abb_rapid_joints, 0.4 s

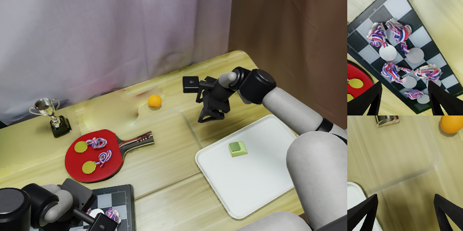R joints 1 51 -5 -131 -14 47 -75, 436 -196 99, 17 44 -88, 93 -36 0, 68. L joints -79 82 -100 -131 -27 -3 -58, 255 200 155, 0 1 -100, -64 77 0, 57. Camera 19 72 825, 50 -22 -84, -40 -92 0
T_ROB_R: MoveAbsJ [1.0,50.9,-5.2,-131.5,-13.6,47.5,-74.5], vmax, fine, tool0;
T_ROB_R: g_MoveTo 68.1;
T_ROB_L: MoveAbsJ [-79.5,81.6,-100.3,-131.1,-27.3,-2.9,-58.1], vmax, fine, tool0;
T_ROB_L: g_MoveTo 56.8;

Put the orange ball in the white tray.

T_ROB_R: MoveAbsJ [-12.4,30.4,-14.8,-110.8,-19.3,49.0,-68.5], vmax, fine, tool0;
T_ROB_R: g_MoveTo 70.8;
T_ROB_L: g_MoveTo 58.0;
